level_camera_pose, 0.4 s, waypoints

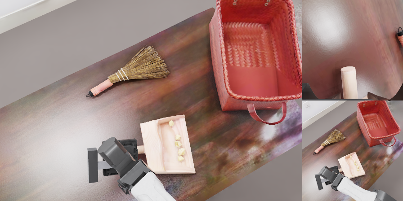R -71 960 175, -32 83 45, 1 -47 88, 51. Camera 1005, 0 94 33, 100 0 0
R482740294468583545501453588051

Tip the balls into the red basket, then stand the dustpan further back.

R487742294490568573498427568050
